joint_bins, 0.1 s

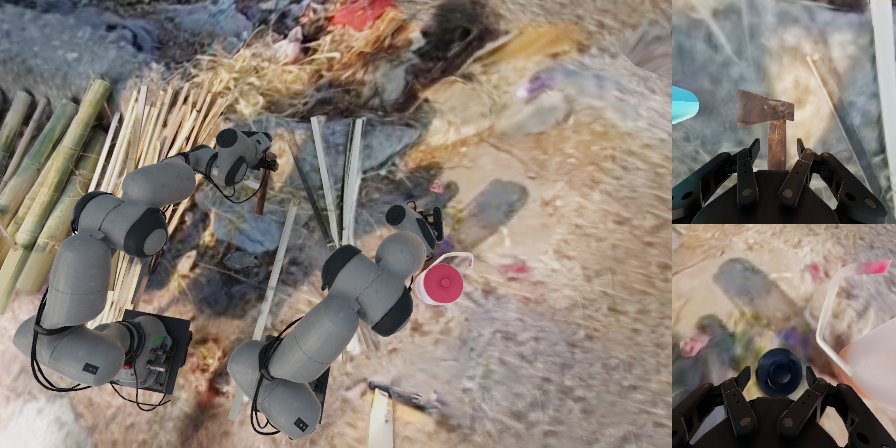R joints -33 55 -5 -99 -77 162 117, 543 -670 116, 9 -51 -85, -98 -18 0, 89. L joints -13 60 -6 -85 0 155 -18, 698 11 123, 15 -14 -98, 3 -99 14, 65. Camera 201 -361 1450, 23 4 -97, 17 -98 0

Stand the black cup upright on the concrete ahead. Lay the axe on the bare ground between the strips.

128 129 127 129 127 129 129 254 128 130 128 129 128 128 128 184
